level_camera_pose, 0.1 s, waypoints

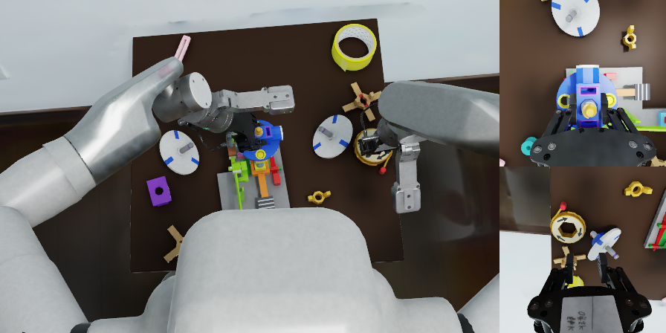R 238 1098 357, 1 100 9, -98 2 -18, 29. L 16 1118 395, 50 86 8, 15 0 -99, 26. Camera 1291, 0 96 28, 100 0 0
R560775339501600509402502482029 L504780349550586508515500401026

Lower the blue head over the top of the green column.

R560775339500600508402501482030 L504780349550587508515500401039
